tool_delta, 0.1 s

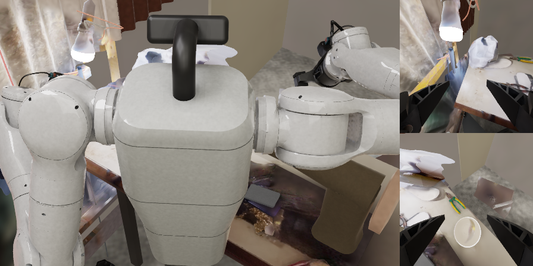R 315 873 1019, -11 83 55, 98 -1 21, 89. L -319 869 954, 24 58 77, 95 2 -31, 90. Camera 1093, 0 72 69, 100 0 0

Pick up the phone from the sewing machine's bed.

L502502501499501501500
